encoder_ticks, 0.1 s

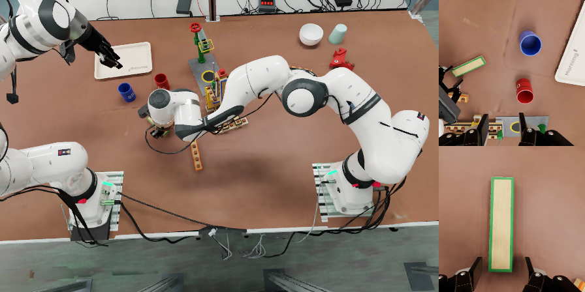R joints 48 68 39 -65 -54 127 54, 260 239 20, 17 16 -97, 67 -74 0, 58. L joints 11 -25 -20 -143 -33 123 -99, 423 369 301, 10 -32 -94, 95 31 -1, 43. Camera -257 11 1030, 39 -1 -92, -5 -100 -1
2600,2825,2496,1314,1428,3494,2660,58,2172,1760,1816,418,1672,3451,918,43

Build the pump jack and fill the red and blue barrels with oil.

2612,2826,2480,1318,1420,3513,2666,57,2172,1760,1816,418,1672,3451,918,43
